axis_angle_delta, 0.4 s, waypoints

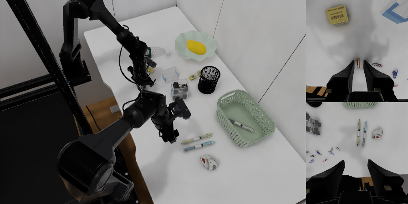R 230 -205 146, 29 -4 -96, -3 -100 3, 63. L 247 110 12, 0 -1 -100, 42 -91 1, 23. Camera 38 -514 883, 21 50 -84, 92 -40 -1

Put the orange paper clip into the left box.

right position: -1.8 -5.5 -2.4; rotation: 0.14 0.39 0.91 13.0; gripper: 6.4
left position: -0.1 0.2 -0.4; rotation: 0.89 0.44 -0.09 0.8; gripper: 0.0
